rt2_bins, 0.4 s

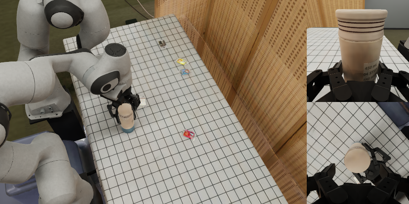R 299 -12 218, 0 0 -100, -69 72 0, 85. L 299 -10 80, 1 -96 -26, -100 -1 0, 60. Camera 198 -645 1218, 18 51 -84, 94 -34 0

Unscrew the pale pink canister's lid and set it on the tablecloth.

0 128 127 118 128 128 128 0 128 128 128 128 128 128 194
